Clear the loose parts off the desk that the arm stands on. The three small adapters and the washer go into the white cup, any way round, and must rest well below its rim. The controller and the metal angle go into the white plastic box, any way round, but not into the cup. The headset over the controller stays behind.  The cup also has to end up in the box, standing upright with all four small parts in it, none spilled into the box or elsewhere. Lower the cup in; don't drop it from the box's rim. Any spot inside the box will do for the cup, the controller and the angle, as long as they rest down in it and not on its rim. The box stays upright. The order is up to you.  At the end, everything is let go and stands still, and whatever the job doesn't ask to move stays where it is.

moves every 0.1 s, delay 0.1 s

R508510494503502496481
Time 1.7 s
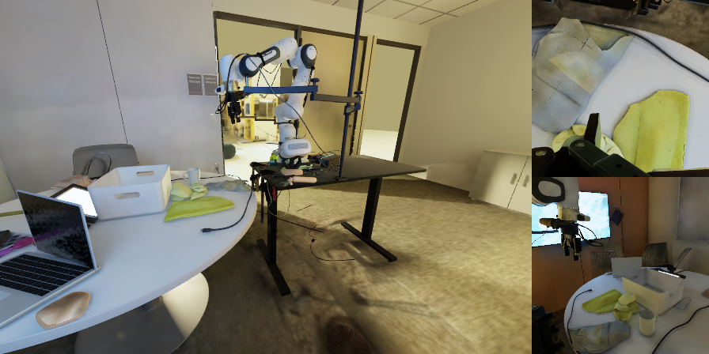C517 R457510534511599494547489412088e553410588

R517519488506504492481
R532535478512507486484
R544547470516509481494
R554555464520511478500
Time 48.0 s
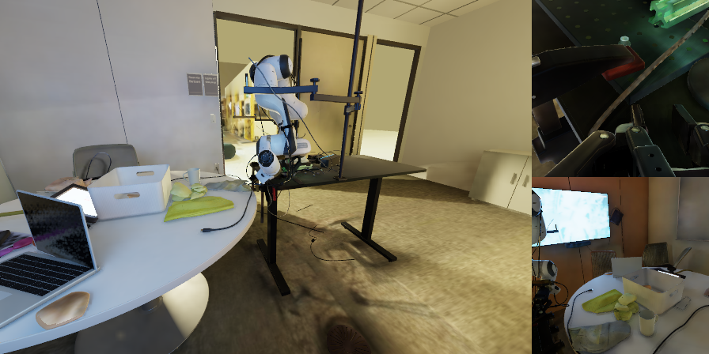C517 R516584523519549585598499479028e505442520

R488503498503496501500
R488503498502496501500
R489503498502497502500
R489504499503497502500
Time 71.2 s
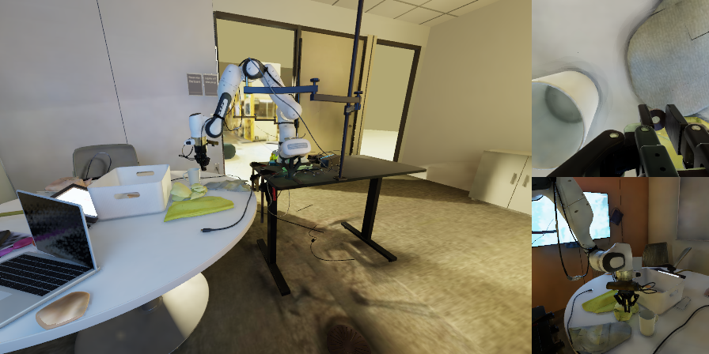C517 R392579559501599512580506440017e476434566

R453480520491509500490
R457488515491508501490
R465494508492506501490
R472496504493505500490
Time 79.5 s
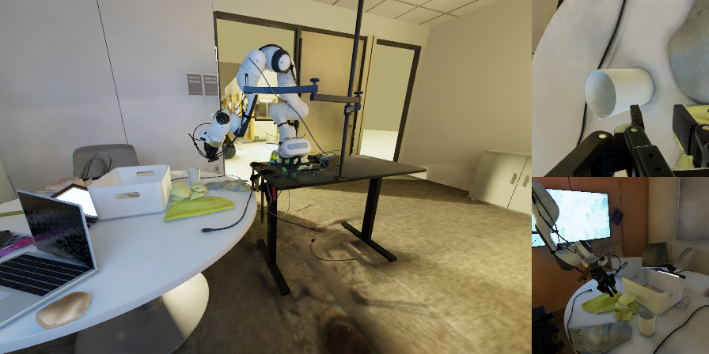C517 R416559540454564561552575460030e512425535

R566451475510494517500
R567450480505493512500
R568450482501492509500
R571450483498491505500
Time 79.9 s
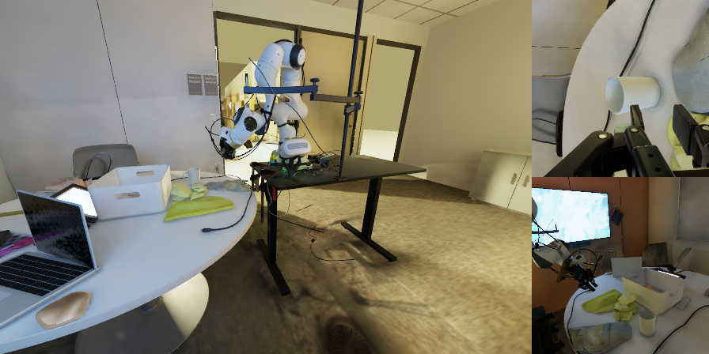C517 R439549533443550565544585473030e525418541

R573451483495491503500
R575451485493490501500
R575451486491489499500
R577452490490489497500
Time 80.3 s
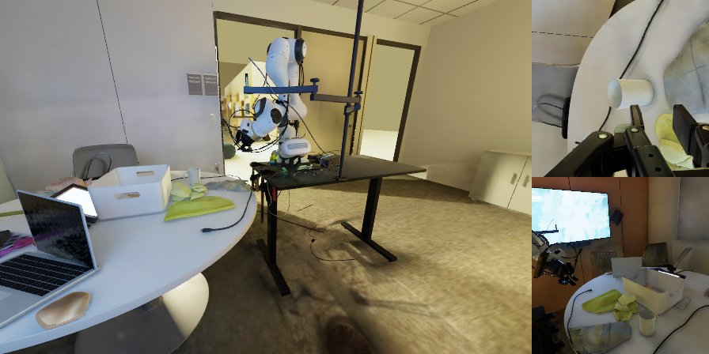C517 R462537529436550559547586478030e526411562

R579454492489490495500
R580455495488489493500
R579455497488488492500
R579456500489487490500
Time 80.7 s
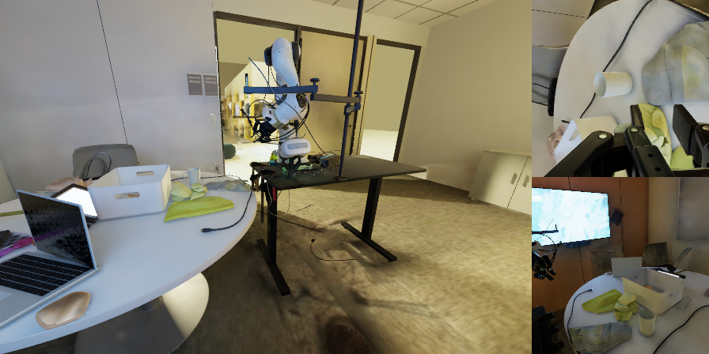C517 R487527528434558548556580479030e521409585

R579457502490486488500
R579459505492484485500
R579461507493482483500
R580466512494479481500
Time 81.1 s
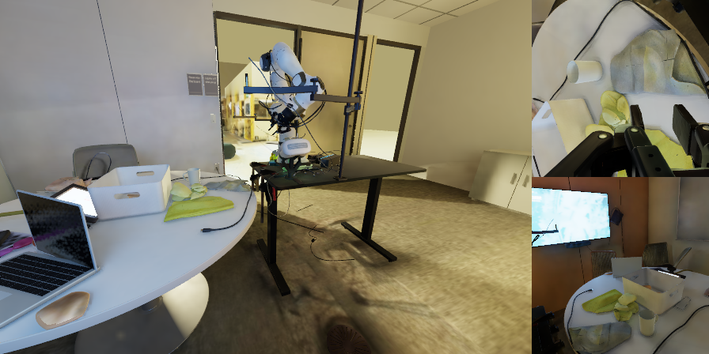C517 R512517530437570534569570484030e513414604

R581469516494477480500
R580479523495473480500
R580486528495471481500
R577500532496469486500
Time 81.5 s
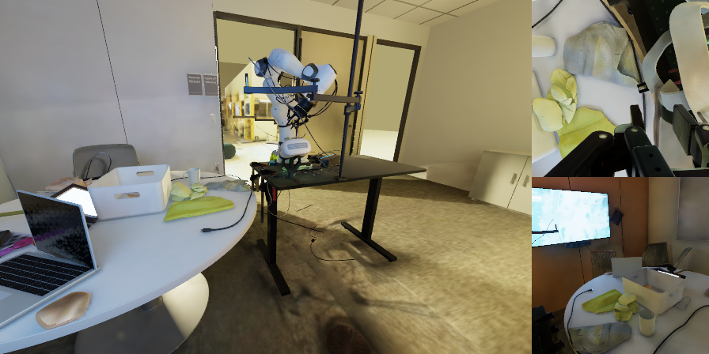C517 R537511537446582517584554502030e503422613

R575510533496468490500
R573524531496468495500e486495472
R572534530497469498500e508477461
R569544526499470501500
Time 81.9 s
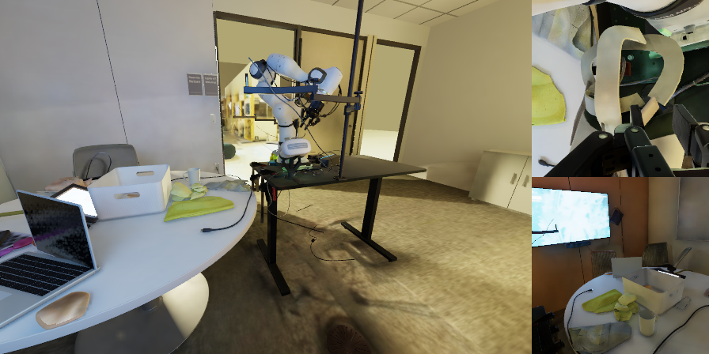C517 R558518548451587497583547529030e496424611

R568551523501472503500
R563556515504475503500
R559559510507478503500
R550556503510482501500
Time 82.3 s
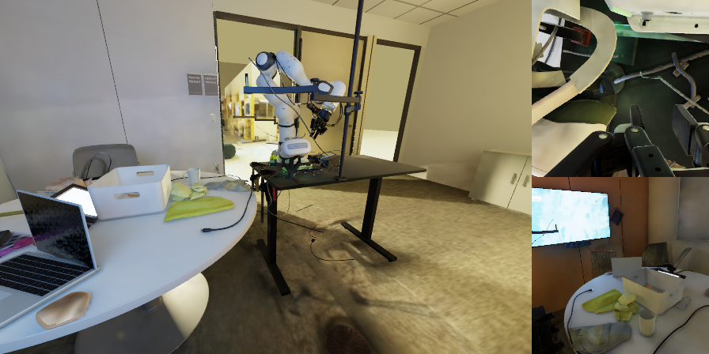C517 R574534553455588484572546552030e506416600

R542551496511484499500
R534539490509487497500
R529529486508490496500
R522516486505494497500
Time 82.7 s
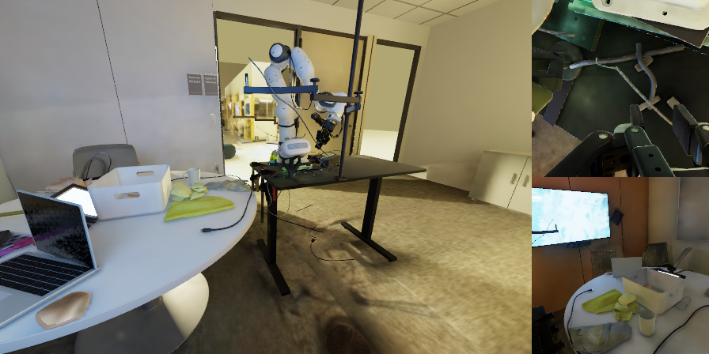C517 R582548554459590487565539566030e522409592

R518506488503497498500
R515500490
R515497491
R515496491
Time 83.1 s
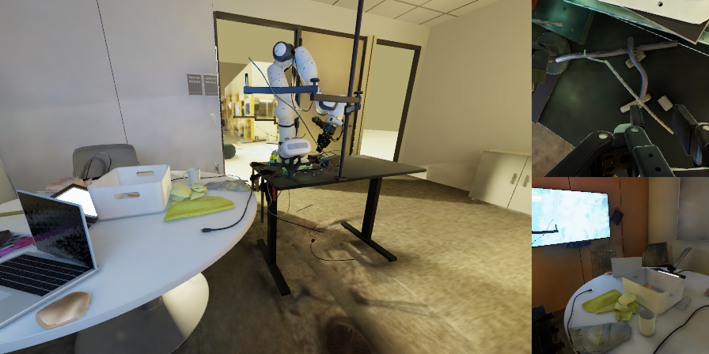C517 R582551553459591490564536568030e526408589

R515496491
R513497493
R509499495
R505500498
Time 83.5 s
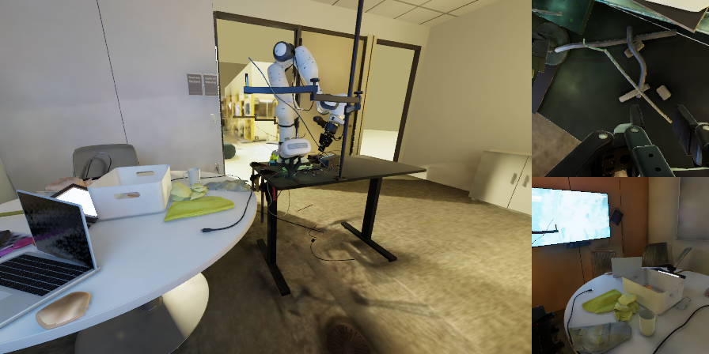C517 R586549551461591489564536568030e528408588

hold
hold
hold
hold
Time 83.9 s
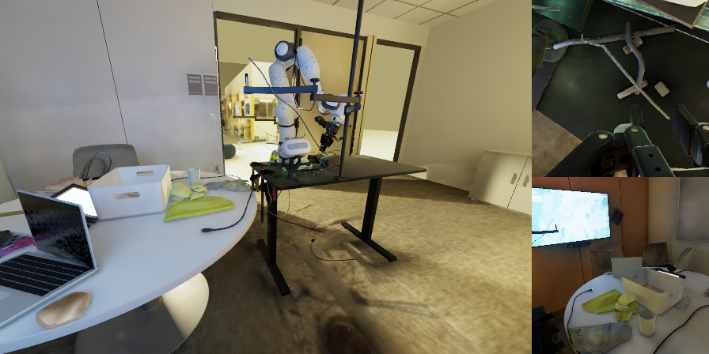C517 R586550551460591489563536569030e529408587

hold
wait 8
R498500501
R498500501
R498501501
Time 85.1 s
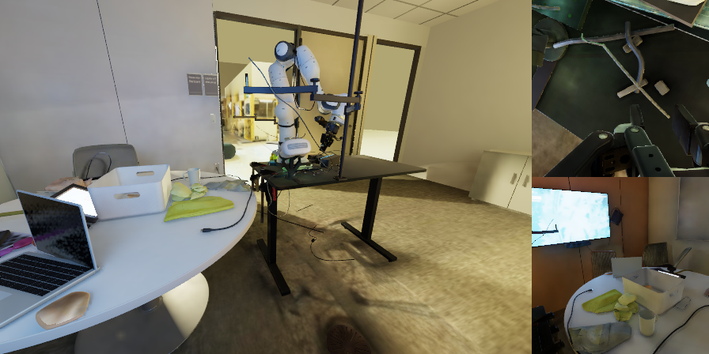C517 R586550551461591489564536568030e529408587

R498500501
hold
hold
hold
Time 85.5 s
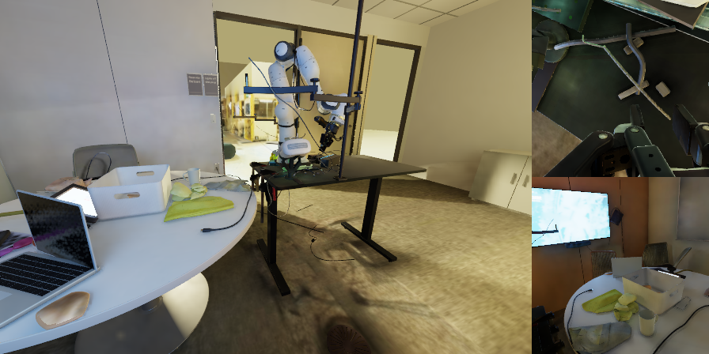C517 R586550551461591489564536568030e529408587

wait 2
R501511502502494504505
R502522503505488508505
R502538503510480513500
R503552503516474516500
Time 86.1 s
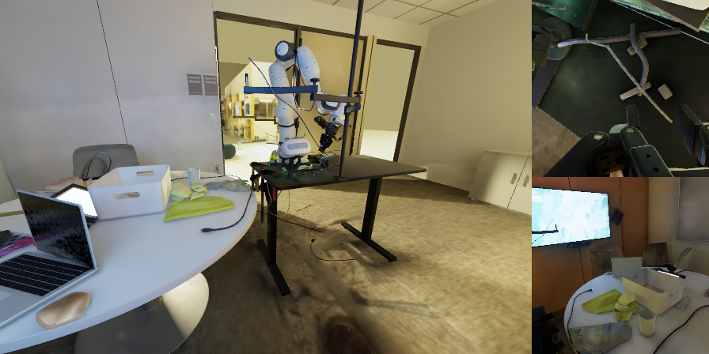C517 R585552551458589486556538574035e534408585

R504560501521471518500
R504565499524470519500
R502565497524473517500
R499564494524475515500
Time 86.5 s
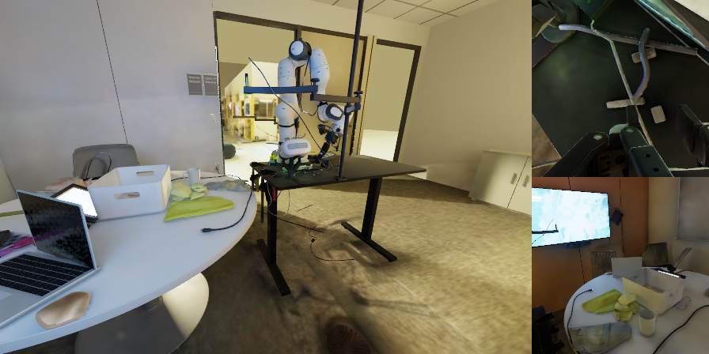C517 R583566552448584485525531592035e553410574

R496557493521481512500
R494551492517485509500
R495541493512491506500
R495533494509494504500
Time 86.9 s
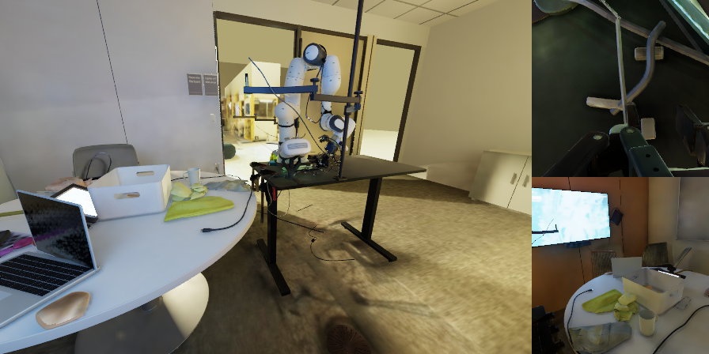C517 R580579551441580488506518598035e569417564

R498523495506497502500
R501516496505498501500e512512482
R503511496504499500500e508509486
R503509496504500500500
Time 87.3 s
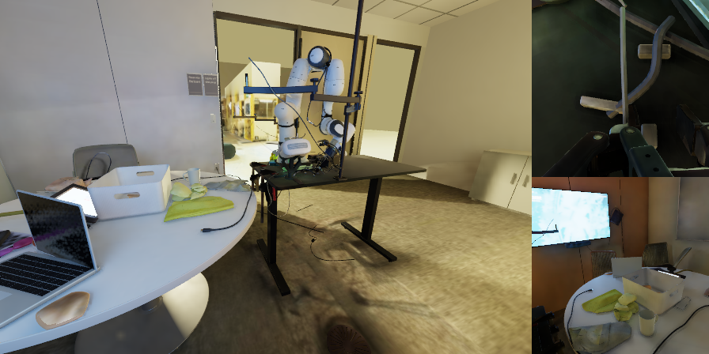C517 R579582550440579489503516599035e574420560

R503508498503500500500
R503508499503500500500
R503508500
R502506500
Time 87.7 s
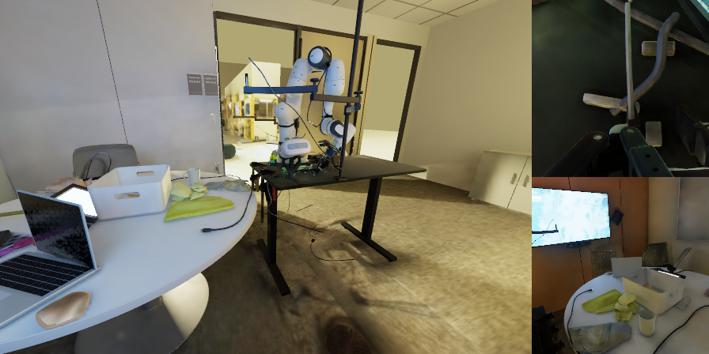C517 R580583550440579490503514599035e575421559

R501504500
hold
hold
hold
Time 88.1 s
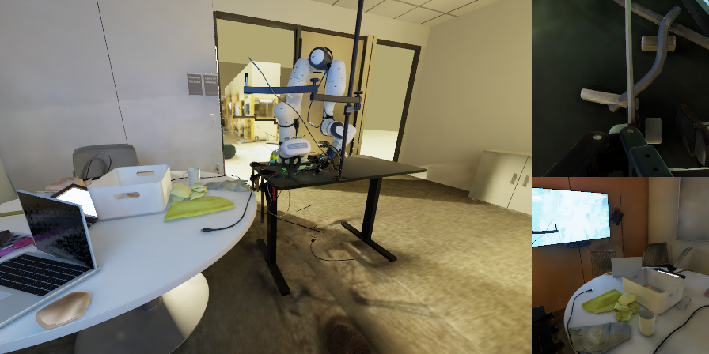C517 R580584550440579491503513599035e576422558

R500500500500500500466
R500500500500500500466
R500500500500500500468
R499500500500500500478
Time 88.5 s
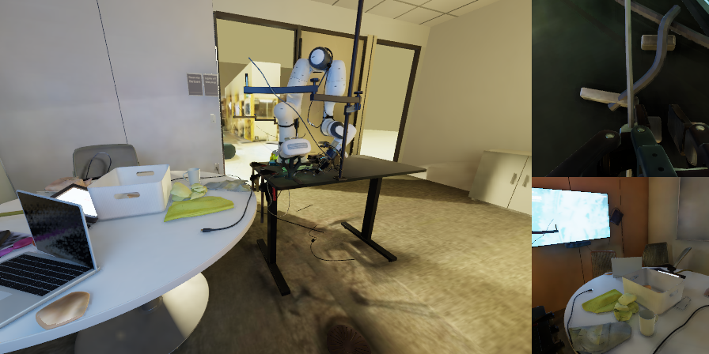C517 R580585550440580491503513599013e576422558

R499500500500500500487
R499500500500500500488
R499500500500500500488
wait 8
R504488501
R508477503
R509454510502498500490
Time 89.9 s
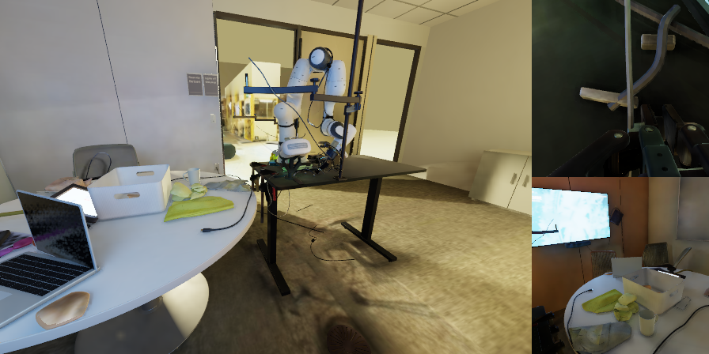C517 R580584550440580492502512599013e574420559

R509432516504497501490
R502412522502497500490
R492400525499499498490
R478396523493503496490
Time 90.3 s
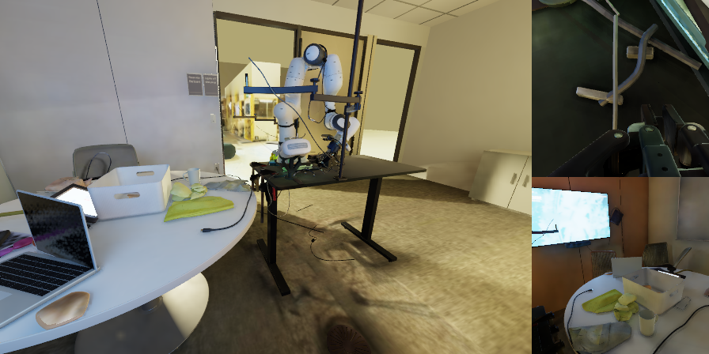C517 R584567555439579495501508600013e561414569

R467396521489506494490
R458399513486512492490
R454403507485516489490e345529597
R450409494486522487490e357548593
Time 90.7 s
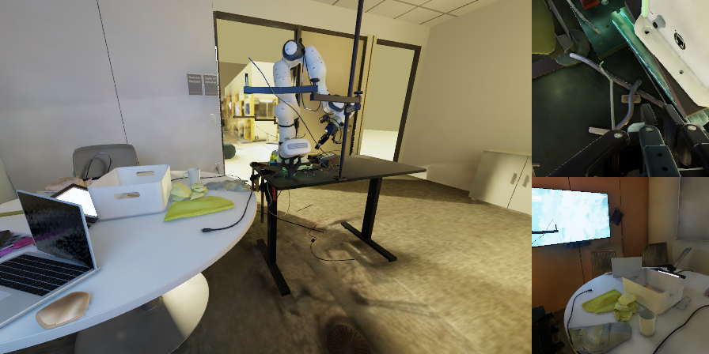C517 R576540559438578492511518598013e531410590

R448414484487526486490
R441425474491531486490
R434437470495534487490
R426457465500534491490
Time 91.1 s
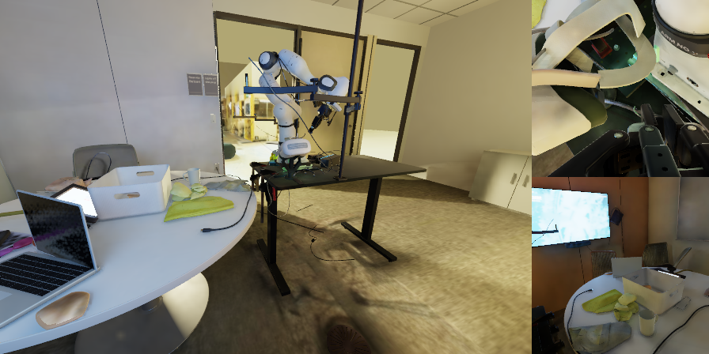C517 R563518552444583498536527589013e506418608

R422472463504534495490
R419490465508533499490e534498523
R418502467512532502490e551477499
R419512472514531504490
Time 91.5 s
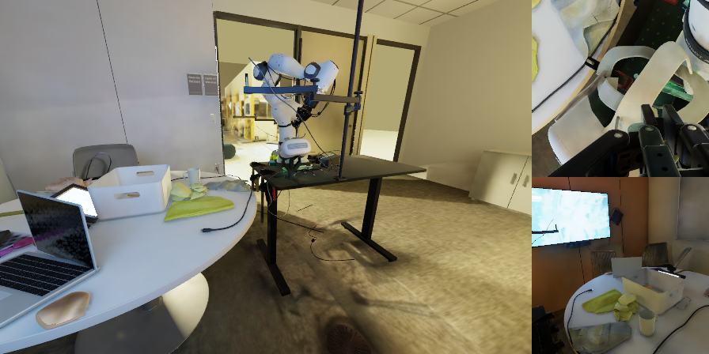C517 R536510538452585520569523569013e506424620

R421518472514529506490
R423524473513527506490
R423527475513526507490
R422530480511526507490
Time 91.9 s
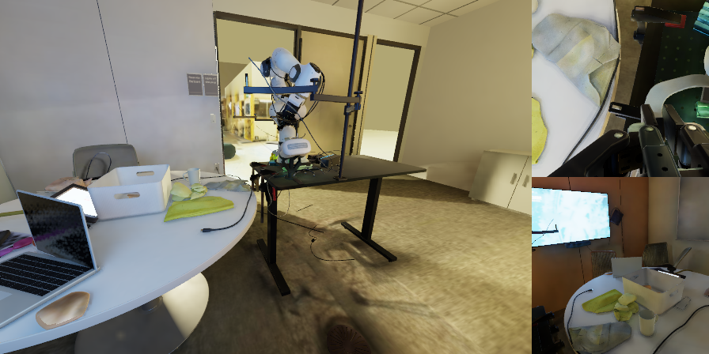C517 R512518532457580541585520549013e518416611

R420531483510526507490
R419533488507526508490e520480408
R418534492505525508490
R417535498503525508490
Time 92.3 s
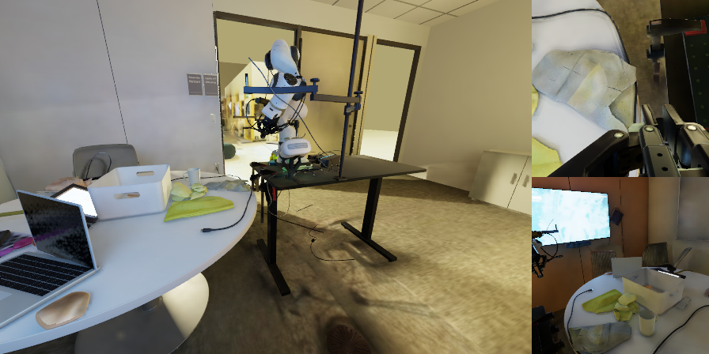C517 R488528530465575556593522529013e524409590

R417536503502525507490
R416535507500524507490
R416535510498524507490
R416534513496524507490
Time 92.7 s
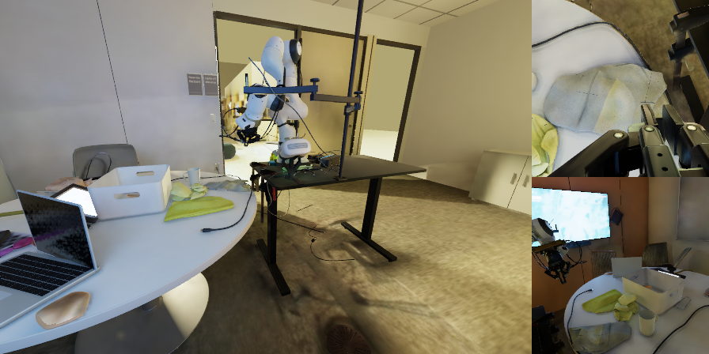C517 R464540533476575562596526505013e523409570

R416534516495524506490
R417534519493524505490
R419534519492523504490
R419534521490523503490
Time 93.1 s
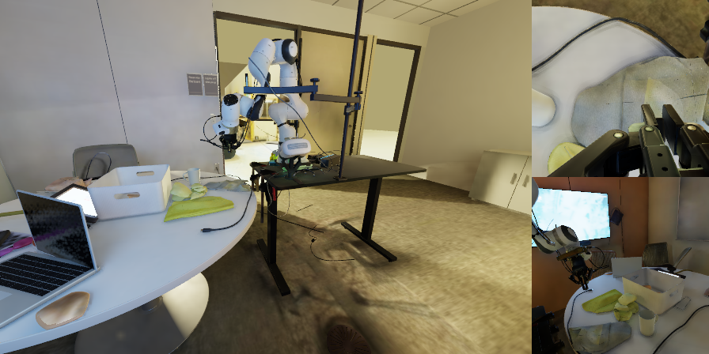C517 R439550541487579560593531480013e515414555

R418534522488522503490
R418533523486522503490e448535471
R417533525484521503490e443537483
R418532525480521503490
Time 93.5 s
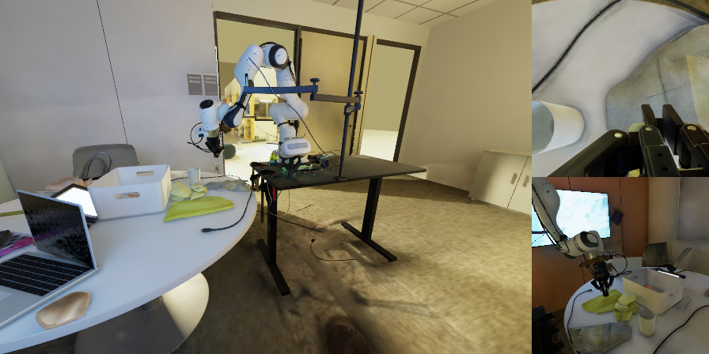C517 R416560552496586550584530455013e502423546

R419532524477521503490
R422529522475520503490
R426526520473519503490
R435522514474516503490
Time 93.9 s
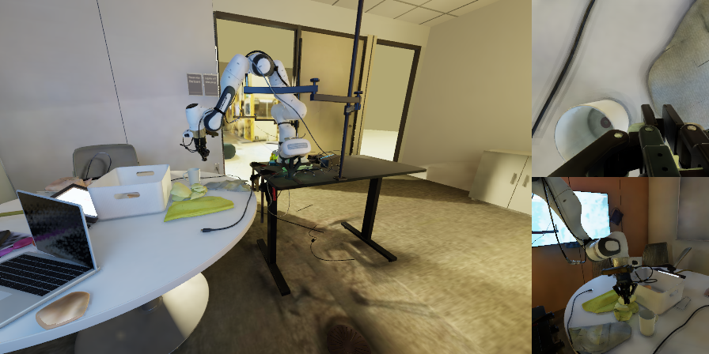C517 R393568564501596529570520432013e486431550

R442518509474513503490
R453514502478510503490
R461510496480508502490
R474506489486504501490
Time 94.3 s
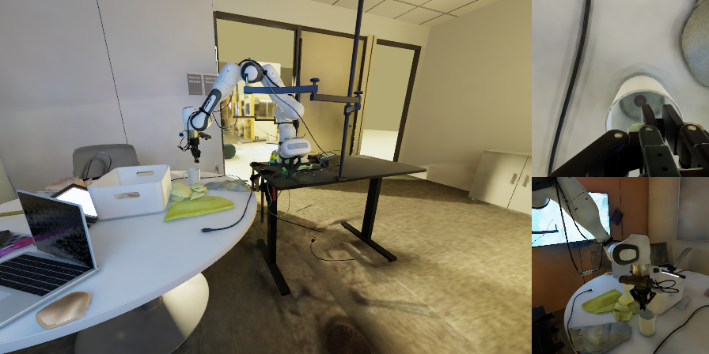C517 R379573572501600509560507420013e475438559

R484503484491502501490
R492501480494500500490
R496500479495500499490
R497499480495500499490
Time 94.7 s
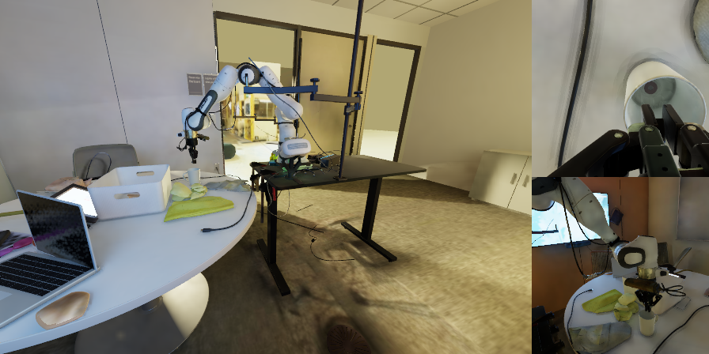C517 R376574572500600504559504419013e472440562

R497499483496500499490
R498499487497500499490
R499499492
R500499497
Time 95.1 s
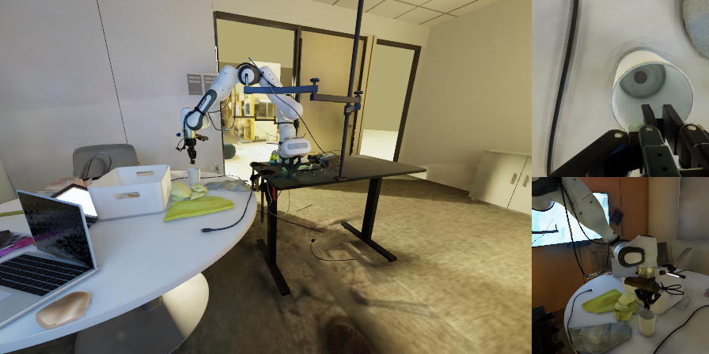C517 R375574568500600501559501419013e472440562

hold
hold
hold
hold
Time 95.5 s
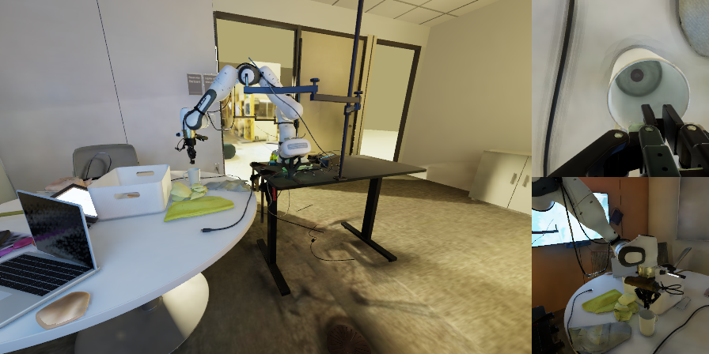C517 R375574568500600501559500419013e471441562

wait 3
R501510501
R501521501
R501533501
R499541501
R496542501
R495539500
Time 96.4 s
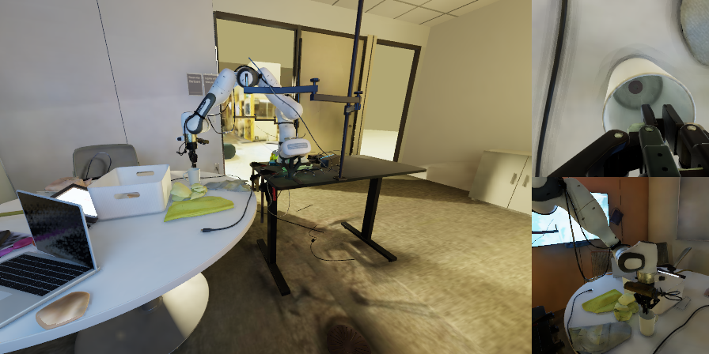C517 R377583568502600500559499419013e469445561

R493531500
R493523500
R492513500
R493506500
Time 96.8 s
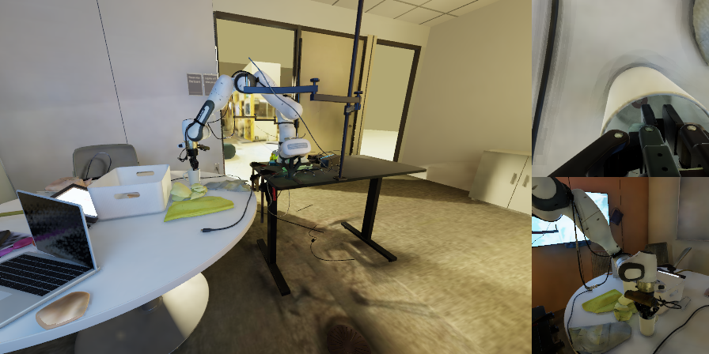C517 R377592568502600501559499419013e466450561

R494501499
R494500499
R495500499
R496500499
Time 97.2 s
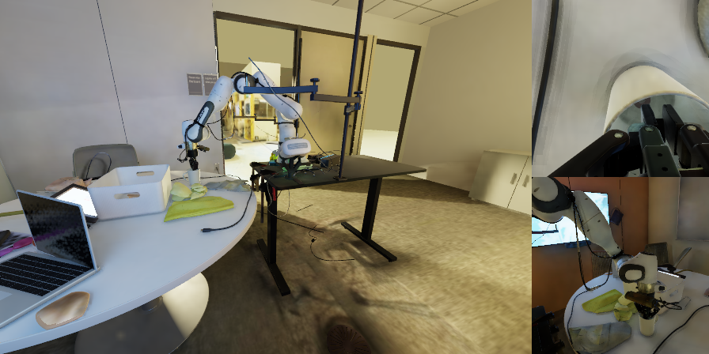C517 R376592568502600501559500419013e465451561

R497500500
hold
hold
hold
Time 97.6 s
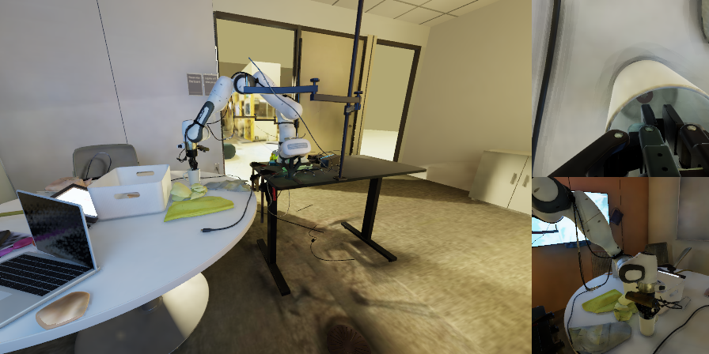C517 R375592568500600501559500419013e465451561

hold
hold
hold
R502491500500500500514
R502482500500500500512
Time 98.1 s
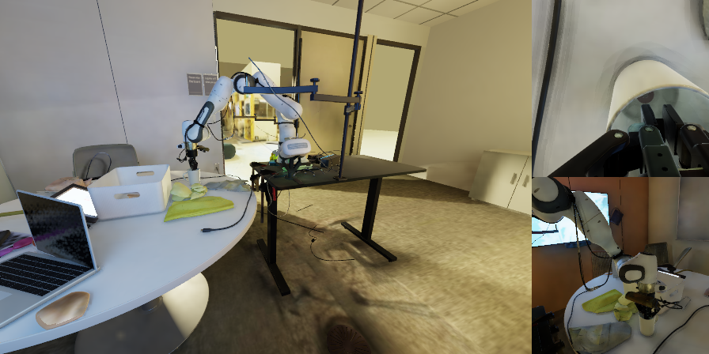C517 R375592568500600501559501419013e465451561

R505461498501499500512
R509442497503497500500
R531431490511491501500
R553427483519486501500
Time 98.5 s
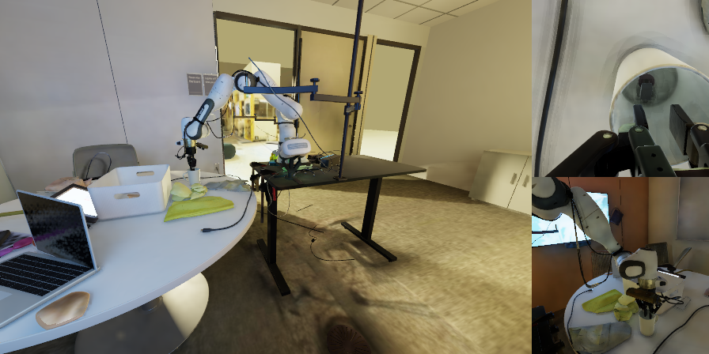C517 R373583568497600503562504421025e470445559

R576435474526482500500
R589445467529480501500
R595454467529478500500
R596460470528477500500
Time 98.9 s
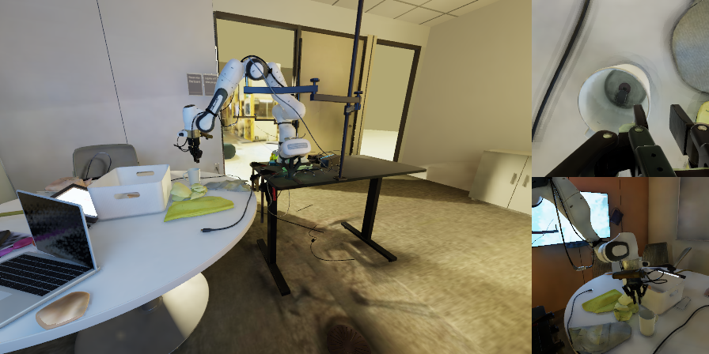C517 R391566558493595530577524441025e487431549

R594462475525477498500
R593462479524477497500
R590460481521477495500
R588459481518476494500
